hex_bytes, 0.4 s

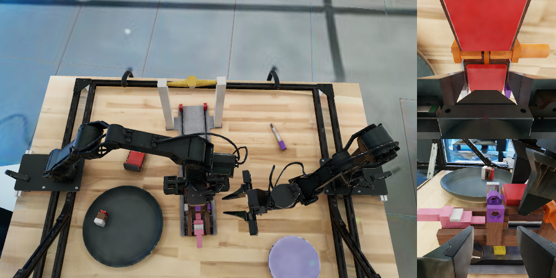R 74 932 192, -96 25 -7, -7 0 100, 37. L -15 935 227, 2 96 -28, 100 0 6, 59. Camera 1037, 2 92 40, 100 -2 0

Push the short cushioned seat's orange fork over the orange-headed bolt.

7FE7F97F38118027EC8567FD7FC8087F080B7EAC91
